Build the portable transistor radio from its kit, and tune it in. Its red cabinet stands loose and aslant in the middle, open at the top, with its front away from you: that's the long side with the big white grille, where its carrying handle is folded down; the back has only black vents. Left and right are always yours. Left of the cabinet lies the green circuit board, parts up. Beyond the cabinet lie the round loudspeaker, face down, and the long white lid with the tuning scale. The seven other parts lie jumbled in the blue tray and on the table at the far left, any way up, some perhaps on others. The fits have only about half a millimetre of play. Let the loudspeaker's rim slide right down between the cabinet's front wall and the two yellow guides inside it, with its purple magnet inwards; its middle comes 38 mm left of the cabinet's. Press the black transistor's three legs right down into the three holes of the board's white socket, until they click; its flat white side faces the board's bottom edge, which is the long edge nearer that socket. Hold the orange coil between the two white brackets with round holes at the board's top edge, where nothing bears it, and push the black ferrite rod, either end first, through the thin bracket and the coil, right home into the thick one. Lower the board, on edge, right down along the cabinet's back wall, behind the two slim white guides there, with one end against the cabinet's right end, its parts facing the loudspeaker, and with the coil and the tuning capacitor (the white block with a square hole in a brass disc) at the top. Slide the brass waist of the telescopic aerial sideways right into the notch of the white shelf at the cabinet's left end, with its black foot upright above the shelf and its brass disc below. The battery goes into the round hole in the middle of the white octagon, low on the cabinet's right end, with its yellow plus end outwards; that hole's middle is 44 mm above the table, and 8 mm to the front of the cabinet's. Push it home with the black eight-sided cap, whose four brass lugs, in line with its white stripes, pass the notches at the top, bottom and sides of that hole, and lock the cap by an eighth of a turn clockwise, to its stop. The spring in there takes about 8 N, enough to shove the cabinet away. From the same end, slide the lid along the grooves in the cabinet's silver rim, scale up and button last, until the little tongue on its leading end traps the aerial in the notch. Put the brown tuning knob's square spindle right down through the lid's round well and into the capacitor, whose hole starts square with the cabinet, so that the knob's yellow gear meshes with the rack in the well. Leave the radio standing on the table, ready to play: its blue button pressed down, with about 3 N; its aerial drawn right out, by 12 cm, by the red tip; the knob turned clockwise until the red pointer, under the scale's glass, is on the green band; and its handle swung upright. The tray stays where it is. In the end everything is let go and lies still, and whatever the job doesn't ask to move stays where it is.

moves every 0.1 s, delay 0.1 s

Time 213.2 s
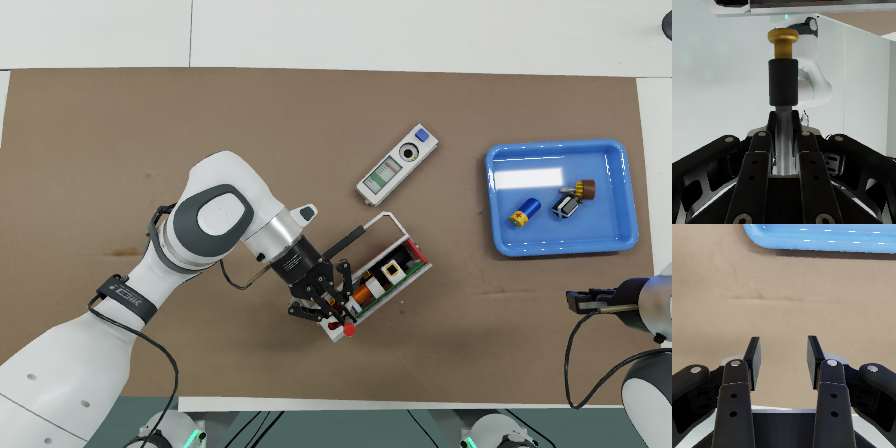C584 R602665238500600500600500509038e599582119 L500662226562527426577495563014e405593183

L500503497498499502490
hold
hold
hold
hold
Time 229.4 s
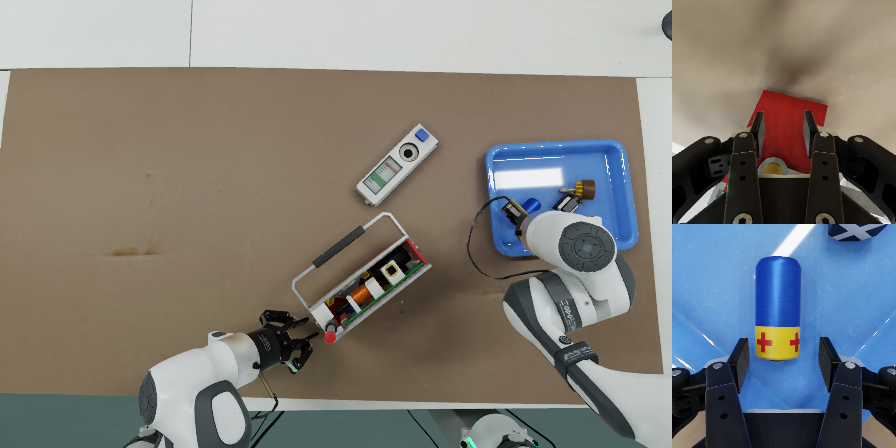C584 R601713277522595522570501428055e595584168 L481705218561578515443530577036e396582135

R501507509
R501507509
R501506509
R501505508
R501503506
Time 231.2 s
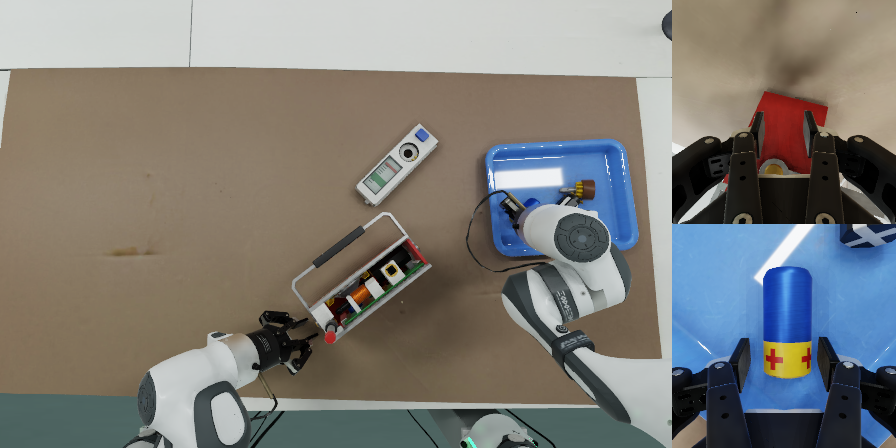C584 R601715280522595522569501427045e596585172 L480705217561578515443530577036e396582134

R500498497500500500464
R500498497500500500465
R500498498500500500465
R500498499500500500465
hold
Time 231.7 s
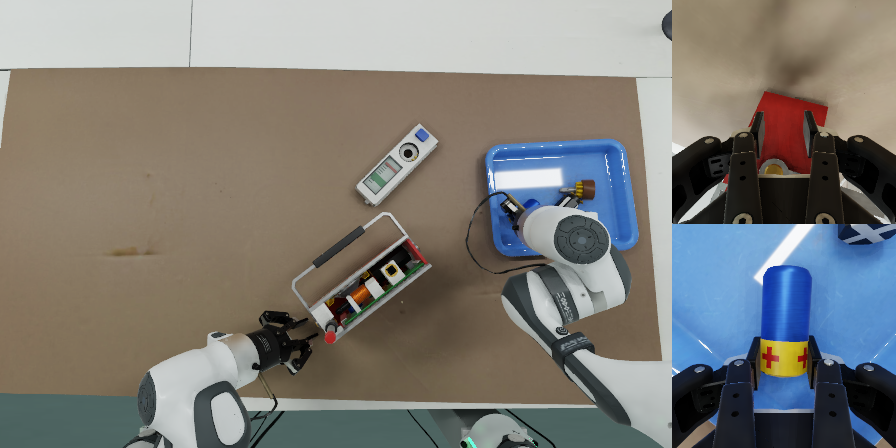C584 R601715279522595522569501428035e595585171 L480705217561578515443530577036e396582134

R500498501
hold
hold
R500480501
R500460501
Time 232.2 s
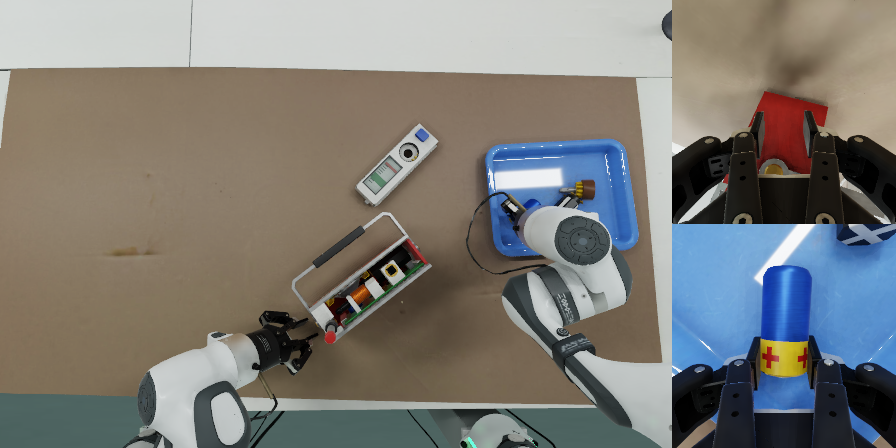C584 R601714279522595522569501428035e595585170 L480705217561578515443530577036e396582134

R500442500
R499430500
R498447499
R497468499
R496490500
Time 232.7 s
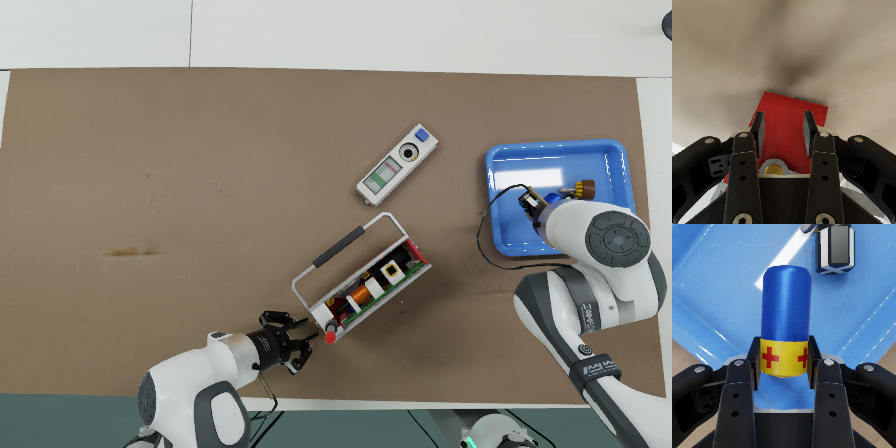C584 R602695279524594523568501427035e594581160 L480705217561578515443530577036e396582134

R495503501497499502490
R495507501497499503490
R495507502497499503490
R495506503498498502490
R496505504
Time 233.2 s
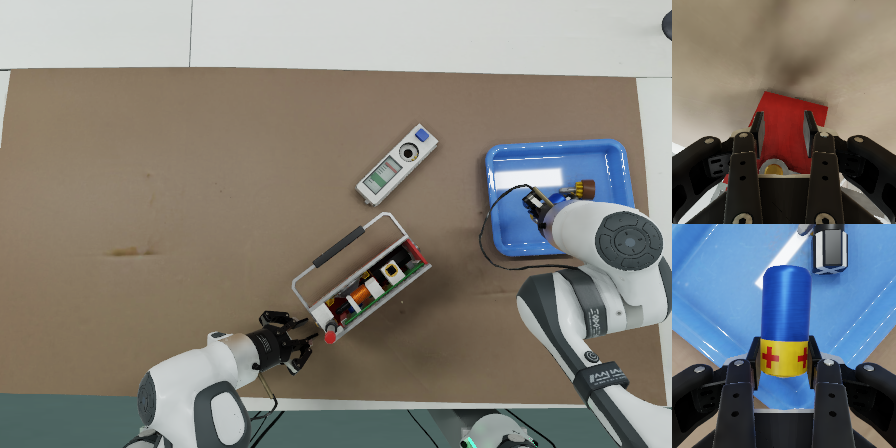C584 R602693278523595523568501427035e594581157 L480705217561578515443530577036e396582134

R497504505
R497502505
R498500505
R499498504
R500498503
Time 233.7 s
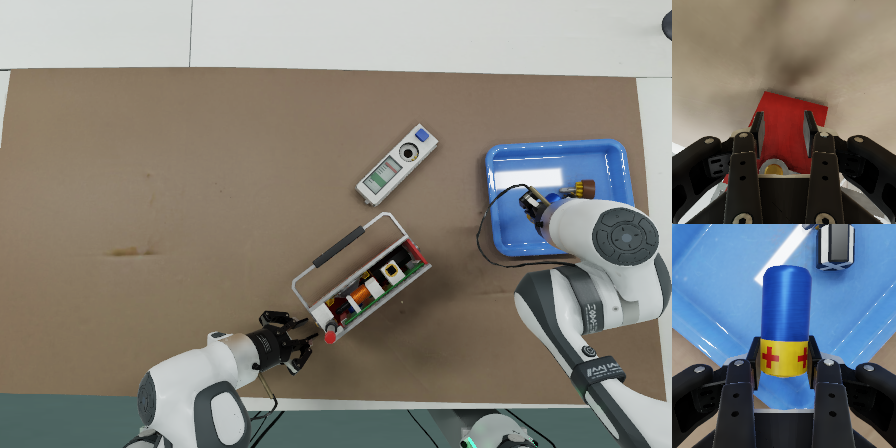C584 R601695279522595522569500428035e594581159 L480705217561578515443530577036e396582134

hold
hold
hold
hold
hold
hold
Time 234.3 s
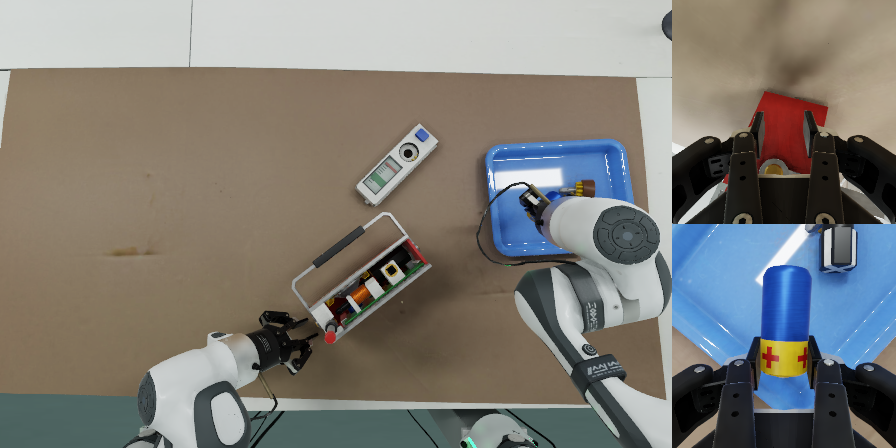C584 R601695279522595522569501428035e594581159 L480705217561578515443530576036e396582134

hold
hold
R495502499500492500490
R490503498500484500490
R486505498500477500490
R484506497501474501490
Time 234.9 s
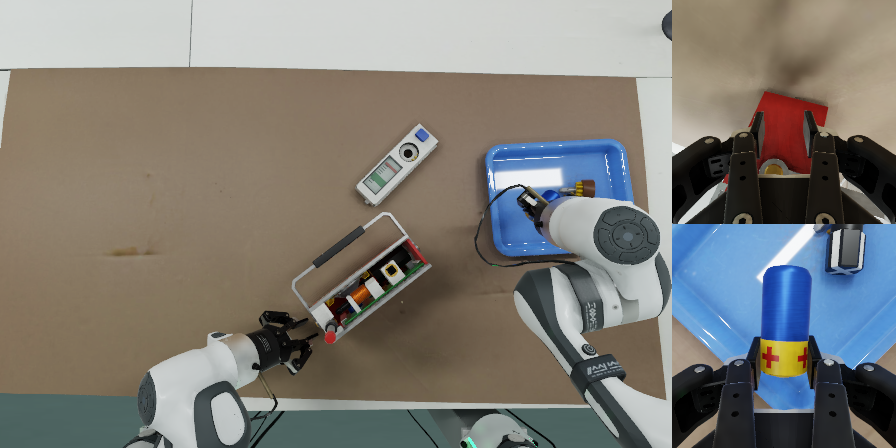C584 R599695280520595523576500434035e594581159 L480705217561578515443530576036e396582134

R484506495501473501490
R484505494501473500490
R484504493501473500490
R484503493502473500490
R484502493502473500490
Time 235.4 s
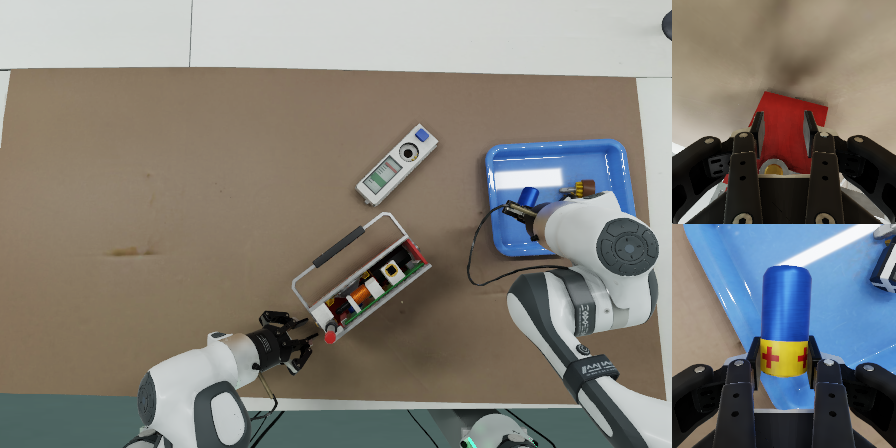C584 R593698280511596527594500465035e594581159 L480705217561578515443530576036e396582134

R484502492502473500490
R484501492502473500490
R484501492502472500490
R485501492502472500490
R485501492502473500490
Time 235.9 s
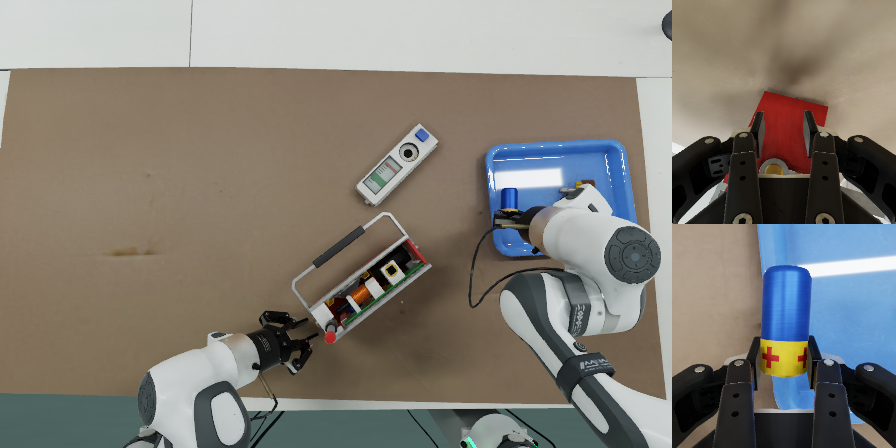C584 R587699279499596529600500500035e593581159 L480705217561578515443530576036e396582134

R485502493502473500490
R485502493502473500490
R485503494502473500490
R485504494502473500490
R485505494501473500490
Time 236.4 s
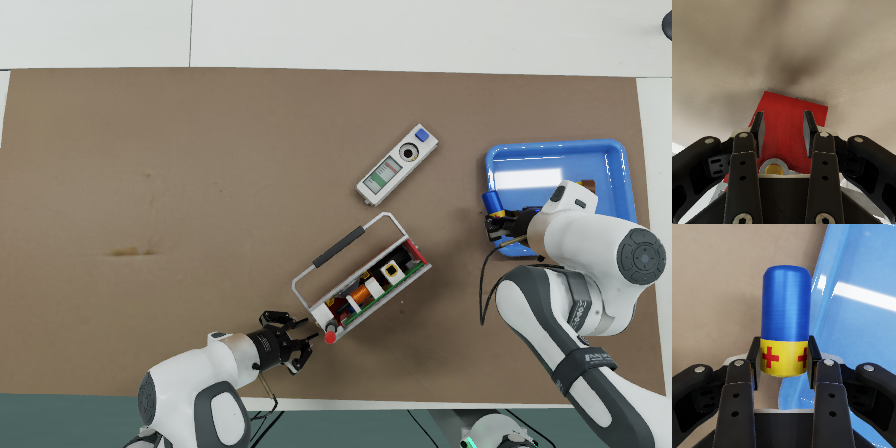C584 R581700278488595528593501536035e593581159 L480705217561578515443530576036e396582134

R485507494501473500490
R485507495500473500490
R484506496500473500490
R484505498499473500490
R484505500499473500490
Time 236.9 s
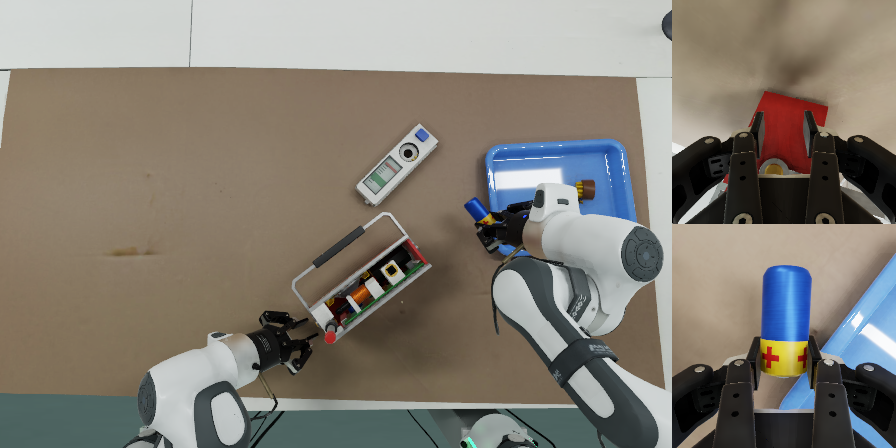C584 R575702276479595523574500567035e593582160 L480705217561578515443530576036e396582134

R484505500499473500490
R484505501499473500490
R484506500499473500490
R483506500499474500490
R483506500499474500490
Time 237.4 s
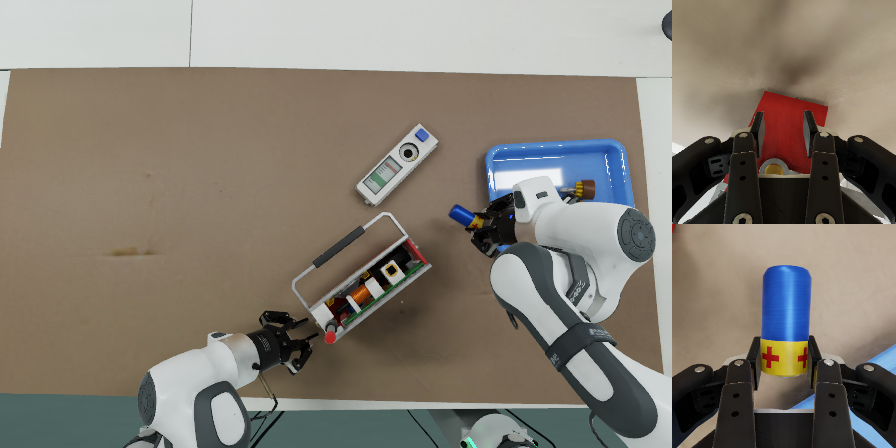C584 R569704275473595514546500589035e592583164 L480705217561578515443530576036e396582134

R483506500499473501490
R483506500499473501490
R483506500499473501490
R482506501499473501490
R481506500499473501490
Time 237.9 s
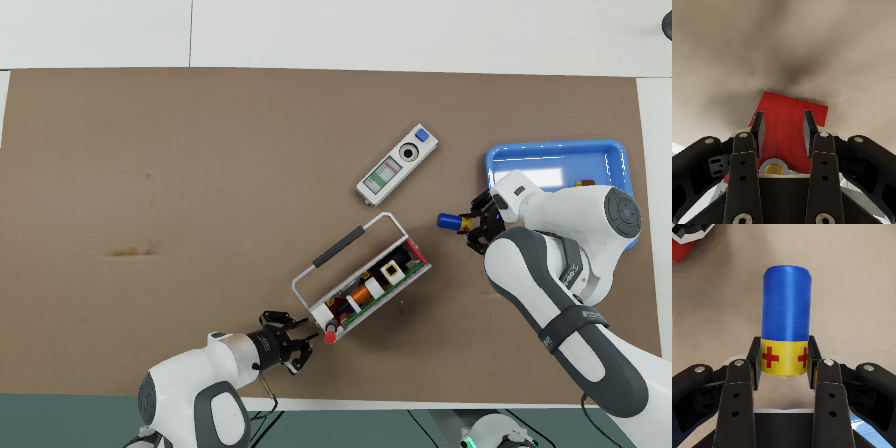C584 R564705274470595504512500599035e591584169 L480705217561578515443530576036e396582134

R482506500499473500490
R483506500499473500490
R484506499499472499490
R486507499499472498490
R488507499499473498490
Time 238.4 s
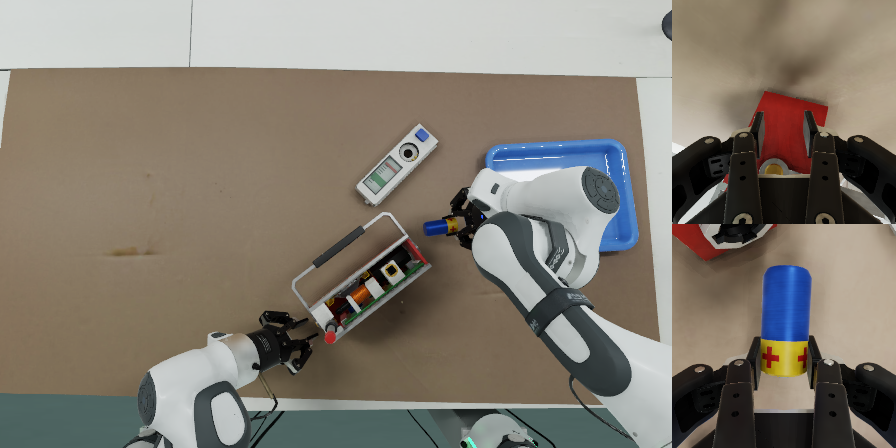C584 R556707274468595494477499597035e590586174 L480705217561578515443530576036e396582134

R491507499499476497490
R494506500499480497490
R496505500499482497490
R496505499499482497490
R496505499499482497490
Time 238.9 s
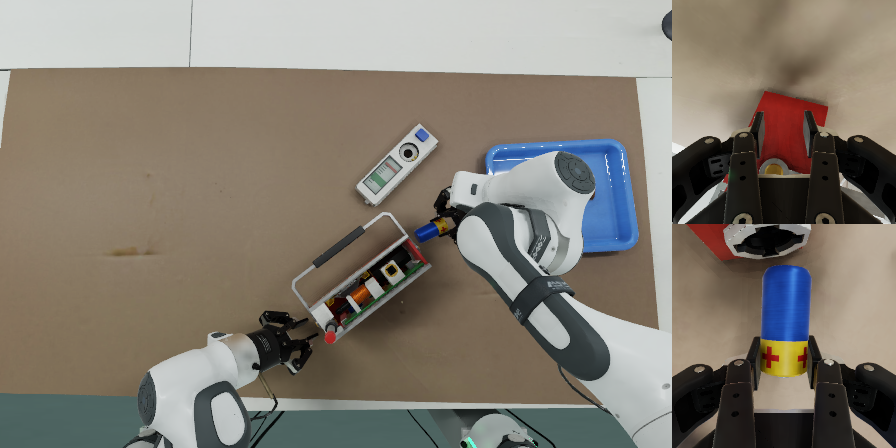C584 R551708273471595486451498587035e588589178 L480705217561578515443530576036e396582134

R498504499498485497490
R500503500498491497490
R503503500499495497490
R505502500499497496490
R506502499499498496490
